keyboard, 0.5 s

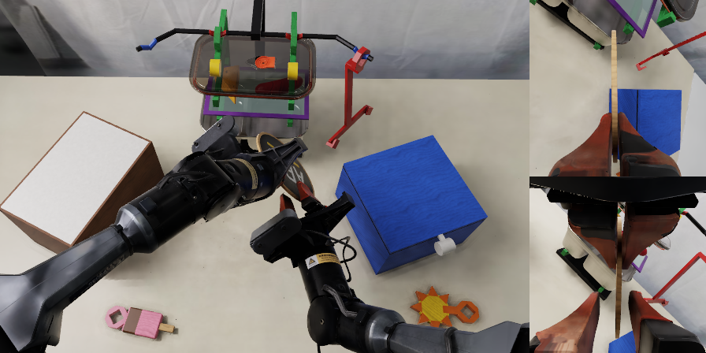R 51 655 346, -20 25 95, 73 -61 31, 29. L 21 626 372, 40 75 52, 73 -61 30, 4. Camera 849, 0 86 50, 100 0 0

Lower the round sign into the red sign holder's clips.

R> d1 r2 i1 x29 L> x4
